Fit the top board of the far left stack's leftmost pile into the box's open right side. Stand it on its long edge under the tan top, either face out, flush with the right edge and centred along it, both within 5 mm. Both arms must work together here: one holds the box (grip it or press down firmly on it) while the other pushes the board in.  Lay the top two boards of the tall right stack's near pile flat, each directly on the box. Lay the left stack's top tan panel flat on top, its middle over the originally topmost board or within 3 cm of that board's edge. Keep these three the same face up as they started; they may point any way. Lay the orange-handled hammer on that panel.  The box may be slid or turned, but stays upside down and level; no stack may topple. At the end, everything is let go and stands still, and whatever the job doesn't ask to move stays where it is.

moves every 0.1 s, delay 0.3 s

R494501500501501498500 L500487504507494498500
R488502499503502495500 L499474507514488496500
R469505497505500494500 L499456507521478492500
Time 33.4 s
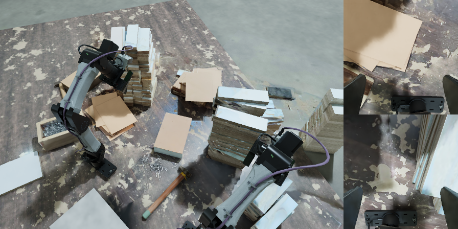C554 R584701331528588539580501440087 L437702434525589539582502443087

R453502495509500492500 L498440505528471488500
R443500494511500491500 L498428502532469485500
R443502494512502492500 L496425501534468483500
R448505504512504493495 L496427507533471483500
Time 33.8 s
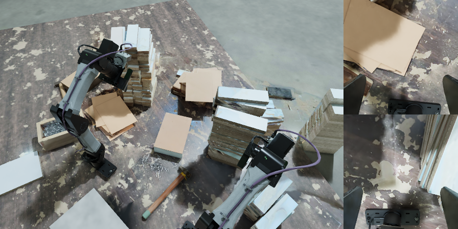C554 R574706330527588540583501444087 L437696436521583551589505455087

R452509512513505495495 L496431514533473484500
R456514528512506496487 L492441530531476488500
R459518540512507496490 L488450541530479492500
R462519550513508496482 L486460557528482495500
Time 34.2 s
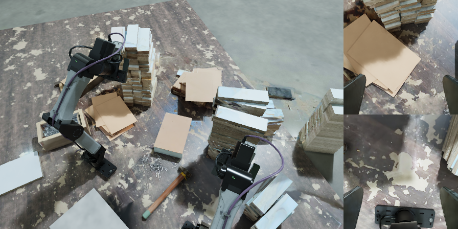C554 R552709329527582550588500452083 L439678436515562577597504478087

R463518555515508497487 L487471569526484497500
R463518557515508497479 L485477566523486499494
R462517558515506497486 L486478560521488500494
R464516558515503496480 L490483543516492500495
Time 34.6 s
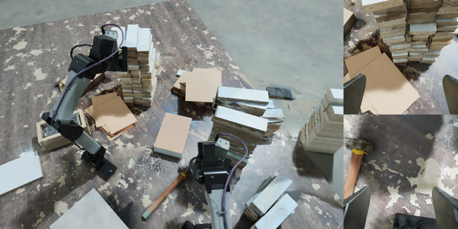C554 R535718340527579555590499457061 L436671449502543590600503496087

R468516558514501495488 L490486529512494500500
R480519560513501494482 L493487515509496500500
R491520562511501494489 L496488509507497500500
R498516567511499495484 L499485501506499498500
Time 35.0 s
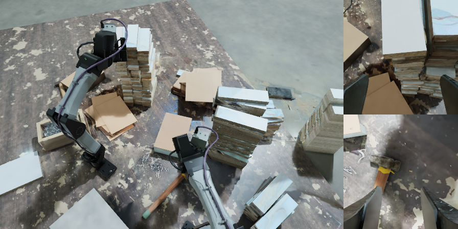C554 R522728356529574560591497460036 L433671464494532594600504505081

R499511572511496497491 L501483495505501497500
R508513573510497495487 L501484495505501497500
R512513574509497494492 L499484496505501497500
R512512567508497494492 L498484496505500497500
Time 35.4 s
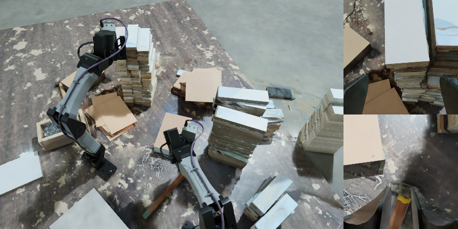C554 R518739373531571563592494461017 L432670465493530595600504506081

R512511559507497495500 L499484496505500497500
R509505543506498497494 L500484495505501497500
R506500532505498498500 L499484496505501498500
R502494522505499499500 L498484496505500498500
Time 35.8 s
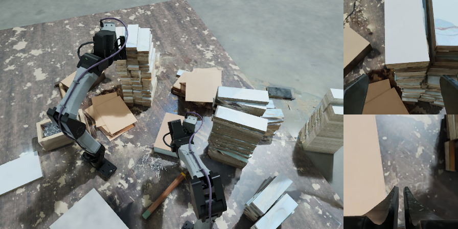C554 R523749390535568564592489462002 L432670465493530595600504506081

R500491517505499500500 L498484496505500497500
R500491508503500499500 L499484496505500497500
R502492502502501498500 L499484496505500497500
R502492501 L498484496505500498500
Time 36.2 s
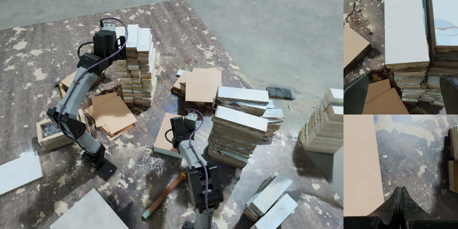C554 R524752396536567565592488462000 L432670465493530595600504506081

R502492501 L498484496505500498500
R503492502 L498484496505500497500
R504492502502502498500 L498484496505500497500
R504492502502502498500 L499484496505500497500
R504492502502502498500 L499484496505501498500
R504492502502502498500 L498484496505500498500
R504492502502502498500 L498484496505500497500
R504492502 L498484496505500497500
R503493502 L499484496505500497500
R501493502 L499484496505501497500
R500494502 L498484496505500498500
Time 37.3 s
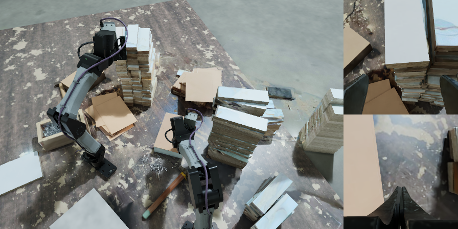C554 R525751396537566565591487462000 L432670465493530595600504506081

R500494502 L499484496505501498500
R501494502 L499484496505501497500
R501494502 L499484496505500497500
R500494502 L499484496505500497500
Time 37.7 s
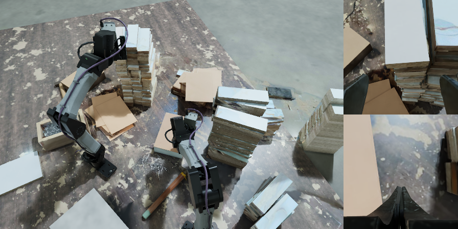C554 R525751396538566565591486461000 L432670465493530595600504506081

R500494502 L499484496505501497500
R500494502 L498484496505500498500
R500494502 L499484496505501497500
R500494502 L499484496505501497500
R500506503 L502493503502504497500
R499519503 L506503511500509497500
R498529504502501501500 L504506515499510497500
R498539503502501502500 L504508519499511497500
R499548501 L504496519502508497500
R498549500 L504485519506506497500
R492547500500499503500 L503482518507504498500
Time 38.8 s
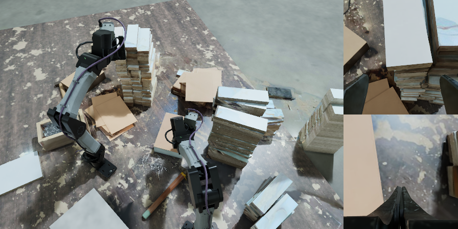C554 R525754397538564567591488460000 L431673468498533594600502501081

R486544499500497505500 L500478517508504498500
R486532499499499504500 L498477517508503498500
R485522498498500502500 L497478517508503498500
R477522499496503502500 L499479519507502499500
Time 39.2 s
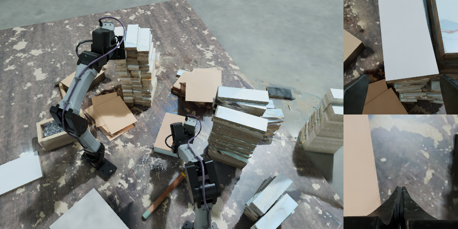C554 R525765397538565566591487460000 L430675472501535594600501499081

R469522501495505502500 L499480521507502499500
R463523503495505503500 L500480520507502499500
R461526500494505503500 L499481518507502499500
R464528498493506502500 L500480514507502499500
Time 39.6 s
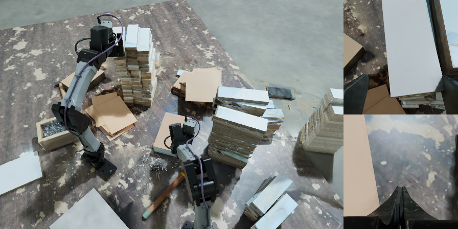C554 R523765399542562566589486456000 L429674477501535594600500499081

R464529498493506502500 L501478511508502499500
R465530497492505502500 L501479508508502499500
R466532497492504503500 L502479506507501499500
R472531495492502503500 L501490503504500499500
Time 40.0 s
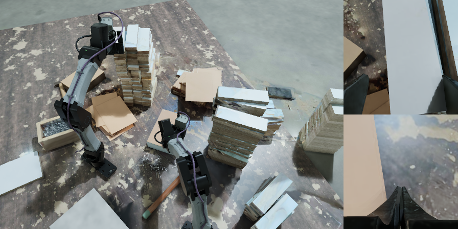C554 R514763405547560565586487450000 L428675481501535594600501498081

R478532493492500503500 L500500500500499500500
R492523485491499502500
R501515480490498501500
R500506475489496503500
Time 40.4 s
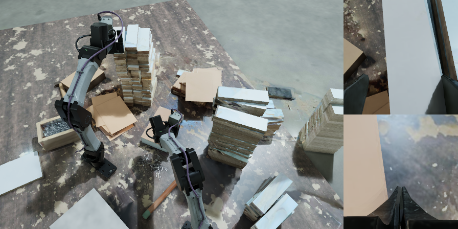C554 R507763408549560563584488446000 L428675481501535594600501498081

R499498471488494505500
R501478475491495506500
R502458483497496506500
R503457486499497504500
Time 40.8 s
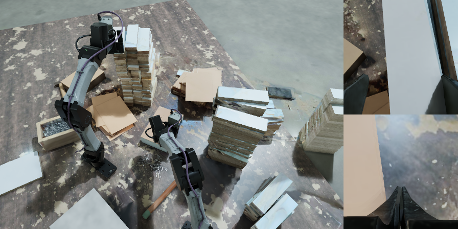C554 R507764405548563561584486448000 L428675481501535594600501498081

R505462488499498503500
R505475490498498502500
R505486491497498502500
R503493492497498501500
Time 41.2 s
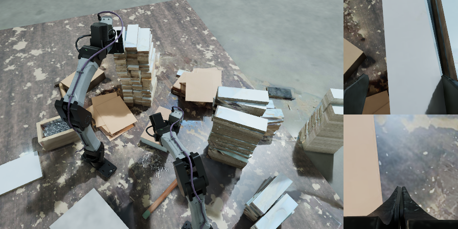C554 R507751402544564563586491450000 L428675481501535594600501498081

R501496493497498501500
R500501494498499501500
R499506495498500500500
R499505495
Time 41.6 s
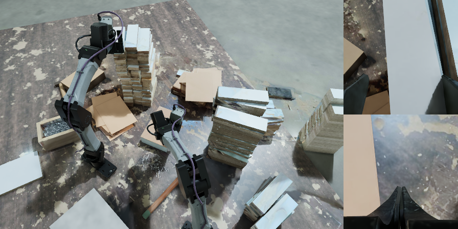C554 R508749401544565563586491450000 L428675481501535594600501499081

R500505495
R501505495
R501505495
R501505495
R501505496
R502505496
R501505496
R501505496
R501505495
R501505495
R501505495
R501505496
R501503498
R500501500500500500500
R497494501500494504514 L500500500500500500460
R494488502500487508507 L500500500500500500460
R493477499500480513515 L497478494506499500460
R496464498501475517507 L495457487512498500460
R499453495501474519519 L494446482515498500460
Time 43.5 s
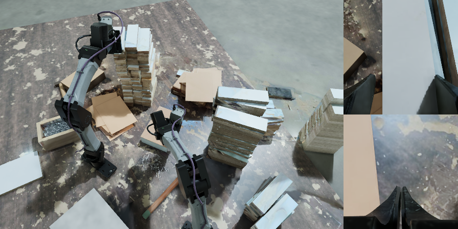C554 R508749401541566563588491452010 L428675481501535594600501499050

R499450492500474519513 L495436477517498500460
R495466493497481520517 L502440467515500498490
R491481495494487522509 L507450458512502496490
R487483499494496523510 L514462442509504496490
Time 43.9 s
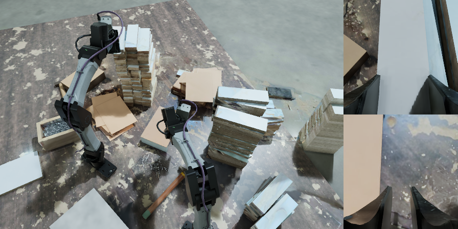C554 R512736400518570569594507468028 L427672480498533594600501501051

R486481501495503524505 L518469433508505496490
R483480506495510525506 L522479429505507496490
R482485509494515526500 L522485431504507495490
R481491510492517526500 L523494436501507492490
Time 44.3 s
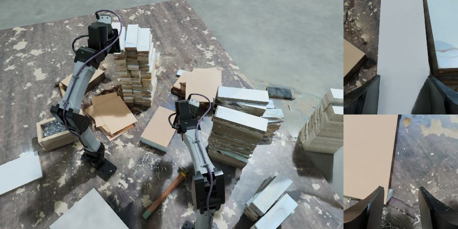C554 R513726400503572569593523472041 L433664466503528596600501497051

R482493509491519527500 L525502440499508490490
R483491510491519526500 L526510443497509487490
R483489510492519526500 L526516446495510484490
R485491511493517524506 L529515449495511479490
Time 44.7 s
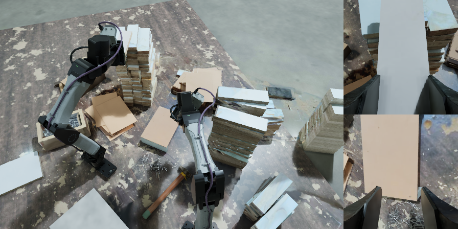C554 R509717405499572569580542457044 L444664445517528594598497483051

R486494510493515522506 L533510452495511474490
R488499509494509516500 L540513452490513470490
R490502508495505512500 L546514451486515467490
R492508504495502508500 L548517456482513464490
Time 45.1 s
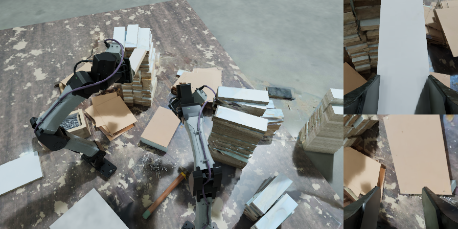C554 R505709409496572569561556444049 L456674426535534587594484468051

R493511502496500506500 L550518458478513461490
R494508502498499504500 L548518462476511460490
R494505503500499502500 L548517464474510459490
R494505503 L544513467476509462490
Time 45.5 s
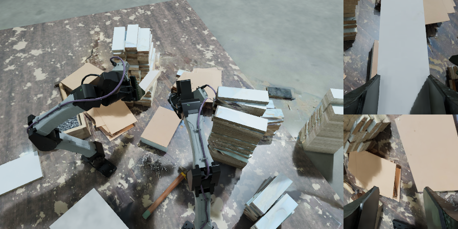C554 R504706411496572569554560441049 L468690412553541574584459463051

R494505503 L540508471479508465490
R495504503 L530498478486506472490
R495504503 L522490484492505478490
R495504503 L516477490497504482490
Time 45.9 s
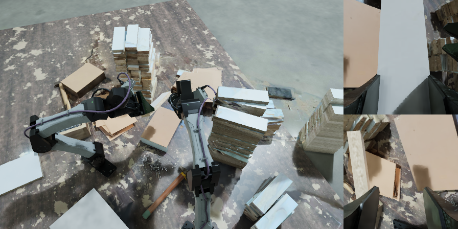C554 R504707411496573569554560440049 L477709403564547560571434475051

R495503504 L513470493500504483490
R495502504 L507482497501502492490
R495502504 L502497500501501500490
R495502504 L501498500
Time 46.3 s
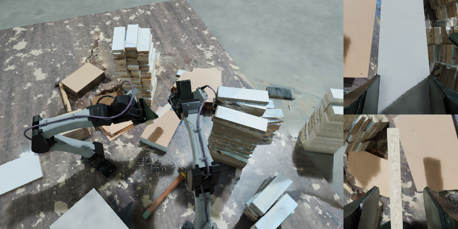C554 R504707411496573568554559440049 L480714400568547556566428481051

R495502504 L501497500
R495502504 L501493500
R495502504 L502491500502501497490
R496502504 L502490500502501497490
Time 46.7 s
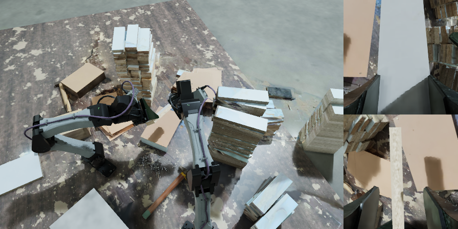C554 R504707411496573568554559440049 L480715400567549555568429481051

R496502503 L502490500502501497490
R497503502 L502490500502501497490
R498504501 L502490500502501497490
R499504501 L502490500502501497490
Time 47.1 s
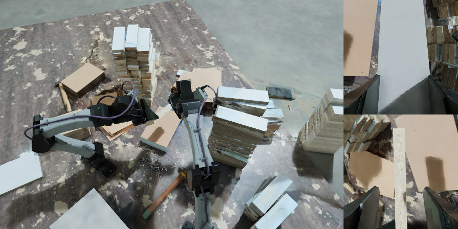C554 R504706411495572569553561441049 L480715400567550555568429481051

R498503501 L502490500502501497490
R498503501 L502490500502501497490
R499503501 L502491500502501497490
R499503501 L502490500502501497490
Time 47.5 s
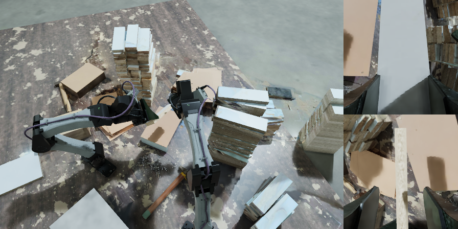C554 R504707411495572569553561441049 L480715400567550555568429481051

R499503501 L502491500501500497490
R499503500 L502490500501500496490
R499503501 L502490500501500496490
R499503500 L502491500501500496490
R498503500 L502490500501500496490
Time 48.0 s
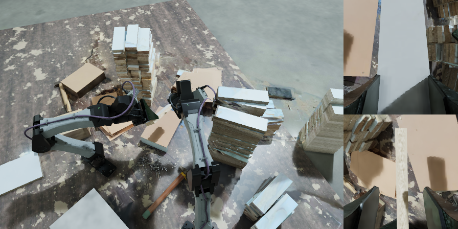C554 R504707412495572569553561441049 L480715400567549555568429481051

R498503500 L502491500501500496490
R493510505499498501500 L501496500501500498490
R488517511499497502500 L500500500500500500490
R486522516500497503500
R484528519500497503500
R484530519499497503500
R483528519500497503500
R482526518500497503500
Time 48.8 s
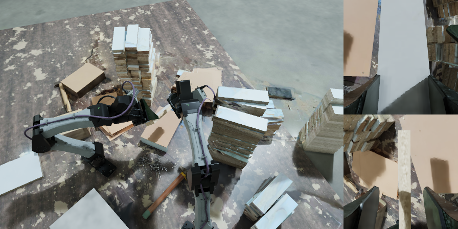C554 R502711414493571570552562442049 L480715400567549555568429481051

R482527517500497502500
R483527515500497502500
R485527512499497501500
R488522508
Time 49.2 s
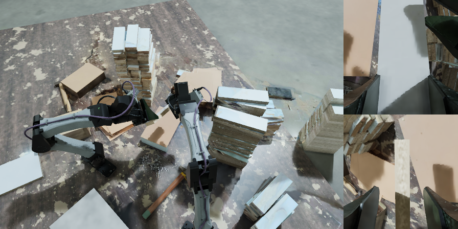C554 R499717420490571570552563443049 L480715400567549555568429481051

R490517506498498501500
R491513504498498501460
R492511502498499501460
R493508502499499500466
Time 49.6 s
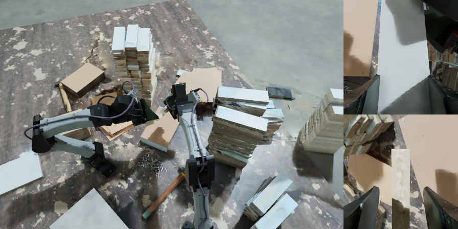C554 R497723422489571569552564443049 L480715400567549555568429481051

R493507501499498500483
R494507501499498499484
R494507501499498499484
R498495502502499499490 L500500500500500500527
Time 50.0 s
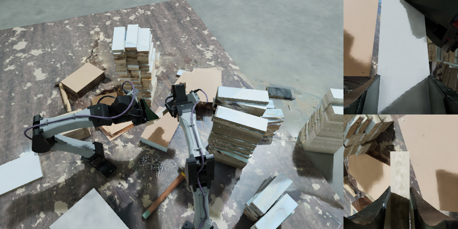C554 R497724422488572569551564442018 L480715400567550555568429481051

R502483503505500498490 L500500500500500500527
R502483503505500498490 L491500496499503503524
R501484502505500499490 L481500492498505507500
R501484502505499498490 L472493492498507508500
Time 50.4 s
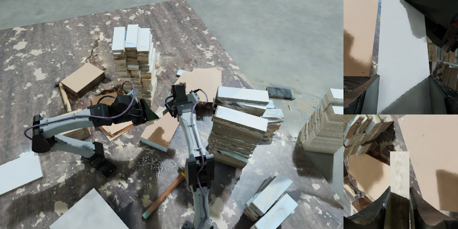C554 R497724422488572569551564442017 L480715400567549555568429481075

R501484502505499498490 L465487493497507508500
R512485500505497490490 L469496499498509513495
R523485498506495483490 L476510503498511520495
R533486500507491474490 L485530509498515529487
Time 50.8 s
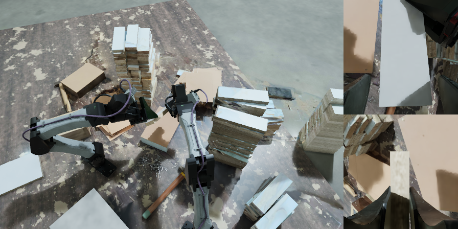C554 R497724422488572569551564442017 L474711401568549555568430478077

R537486500508487467490 L490542514499517535490
R543488499508486463490 L490551520500516540484
R547490498507486462490 L487550523501515541490
R545489497507489464490 L491547516496515535483
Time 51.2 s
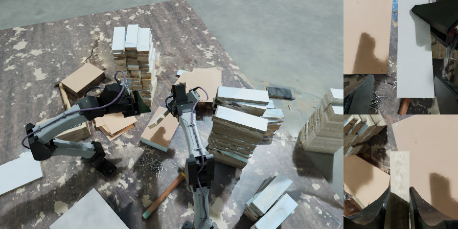C554 R501725422494571570566555449017 L469711407561559553578444472062

R543484498508492466490 L496542508491514529489
R532494500506496471490 L499543501484507522483
R523507503504499474490 L500545496478501518489
R519512504504506480490 L500545492472494514483
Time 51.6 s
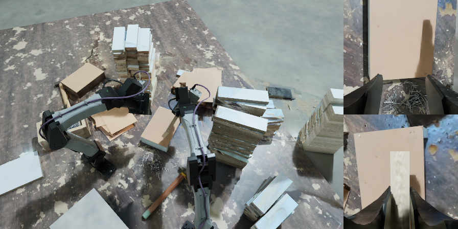C554 R512733421507573568586530459017 L470726416543578545589473462042

R518514503504512484490 L501544488469490511489
R513515503504514486490 L502544486467487509483
R511519504503514487490 L501544483465486509489
R510523504501514489490 L500539484467487509490
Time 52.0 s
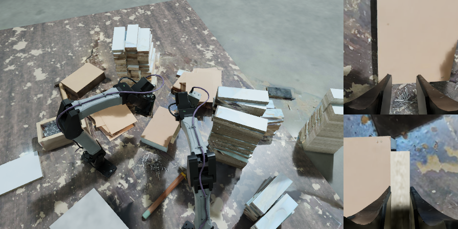C554 R519741420523571567589512457017 L473739419531590531592480468021

R510529502499513490490 L499535484470488508500
R508523500499510491490 L497524485476491507493
R506515500500507493490 L496515485481493505500
R504506500501504494490 L495507485485495504500
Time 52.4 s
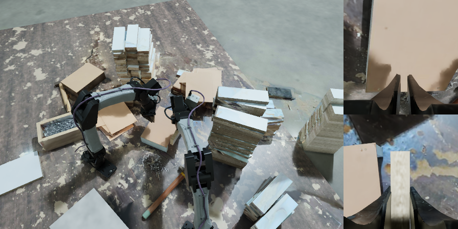C554 R521747421536568564585505448017 L476752420523597512596479483004

R503502501501503495490 L493504485487496504500
R503499498499501496490 L493505489492497504500
R504496495497500497490 L494507493496498504500
R504496495497500497490 L493507493496498505500
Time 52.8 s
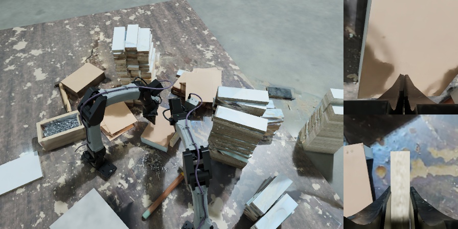C554 R522750420540567562583502445017 L478755420523597506597477488000

R503496495498500497490 L492507492495498505500
R503496496498500497490 L491507492494498505500
R503496496498500497490 L491507492494498505500
R503496496498500497490 L491507491494498505500
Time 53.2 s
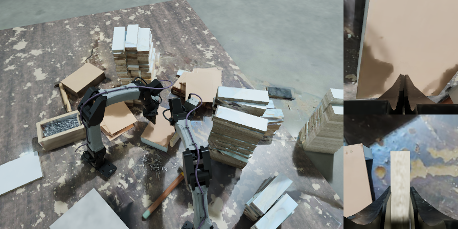C554 R522750420540567562583502445017 L478755420524597506597477488000

R503496496498500497490 L492507491494498505500
R503496496498500497490 L491507491494498505500
R503496496498500498490 L491507491494498505500
R503495497 L491507491494498505500
R502494499 L491507491494498505500
R502493500 L491507491494498505500
R502493501 L492507491494498505500
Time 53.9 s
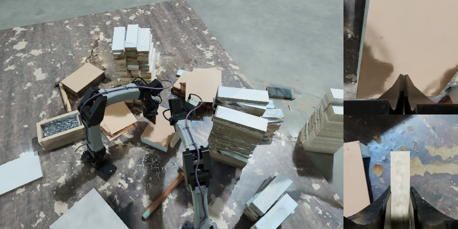C554 R522751419540569561583500445017 L478755420524597506597477488000

R502493502 L493507492495498504500
R502493502 L493506492495499504500
R502493502 L493505493496499504500
R502493502 L493505492496500504500
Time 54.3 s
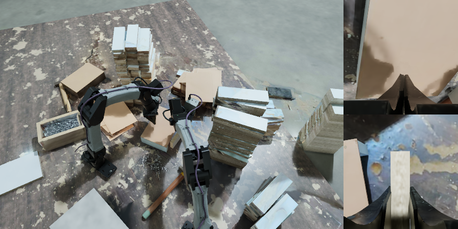C554 R522751419540569560583500445017 L478755420523597506597477489000

R502493502 L493505492496500504500
R502492502 L493505493496499504500
R502493501 L492505493496499504500
R502496501 L493505493496499504500
R502497500 L493505493496500504500
R502497500 L493505493496500504500
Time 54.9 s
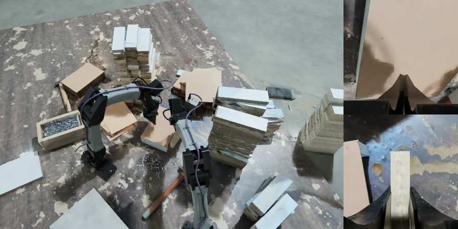C554 R522750419540568561583500445017 L478755420523597506597477490000

R502497500 L492505493496500504500
R502497500 L492505493496500504500
R502497500 L493504493496500504500
R502497500 L493505492496500504500
R502497500 L493505493496500504500
R502497500 L492505493496500504500
R502497500 L492504493496500504500
R501497500 L493504493496500504500
R501498500 L493504493496500504500
R500498500 L493505493496500504500
R500498500 L493504493496500504500
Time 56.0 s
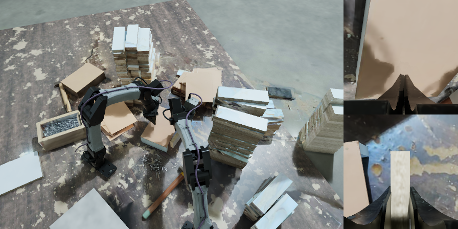C554 R522750419541568561583499445017 L478755420523597506597477490000

R507508502501504499490 L496509496497500503500
R513518504502507499490 L499514500499500501500
R517527506503510499490 L500518500
R517536507503511499490 L499521499
R520546506502512500490 L499521499
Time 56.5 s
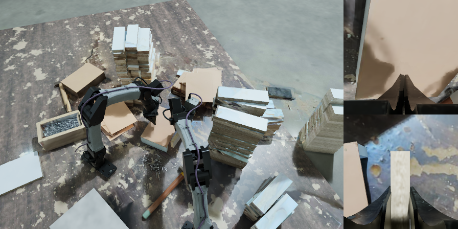C554 R523750419542567560583498444017 L478756420523597505597478490000

R521552504501513500490 L499521499
R517548503501510501490 L496521500500500502500
R512542503502508501490 L494522502501499503500
R506535502502505501490 L483523494498500509500
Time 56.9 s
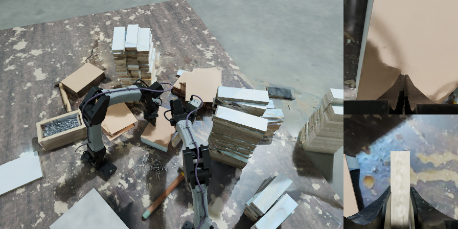C554 R528757420549566558578497437017 L478760420522597505597478490000

R503532502502504501490 L473526487495502514500
R497529500499503501490 L468530484493502517500
R491527497497502501490 L462535482492501520500
R486525498497502501490 L459537481492501521500
